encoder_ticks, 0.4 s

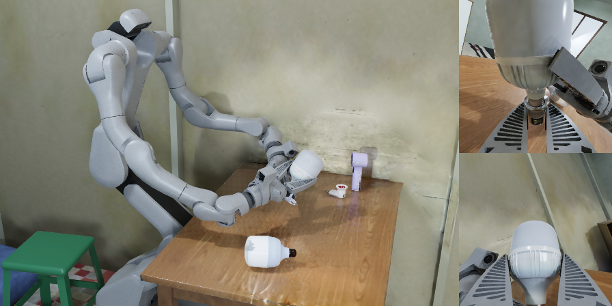R joints -52 -15 -27 -49 45 21 55, 621 27 192, 56 81 17, 81 -50 -31, 101. L joints 61 15 6 -82 -19 37 -52, 579 -2 112, 44 -84 -31, -67 -54 51, 35. Camera 961 -1668 885, -32 88 -34, 94 34 0
1455,1880,1742,1485,2560,2282,2671,101,2739,2216,2117,1112,1826,2464,1454,35

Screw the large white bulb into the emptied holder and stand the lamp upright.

1452,1885,1744,1507,2565,2299,2683,90,2739,2216,2117,1112,1827,2465,1454,0
